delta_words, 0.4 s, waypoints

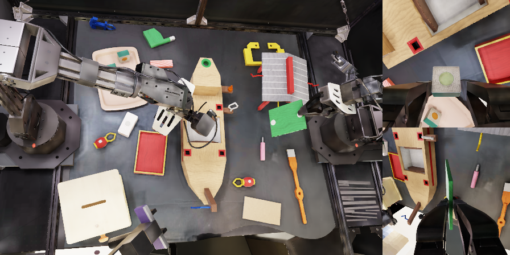R 415 637 278, -53 85 3, 85 53 3, 5. L 66 754 306, 2 97 24, -45 23 -86, 35. Camera 861, 17 93 32, 98 -18 0

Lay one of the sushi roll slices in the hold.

R right 0 tipaway 0 close 5 L right 102 up 12 near 29 tipnear 13 ccw 18 tipright 18 close 35
